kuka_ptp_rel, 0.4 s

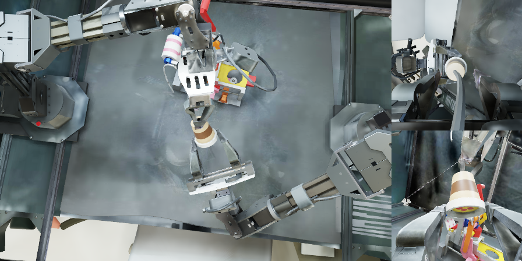R joints 35 35 -1 -102 108 106, -85 5 260, 84 42 33, 35 -90 25, 50. L joints 12 14 -26 -38 96 -10, -49 30 312, -58 -16 -80, 78 17 -60, 51. Camera -196 22 919, 19 1 -98, 9 -100 1

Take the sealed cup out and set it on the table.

R: GRIP(9.2)
L: PTP_REL {A1 -0.61, A2 -0.04, A3 1.56, A4 0.20, A5 -1.58, A6 0.45}
L: GRIP(51.6)
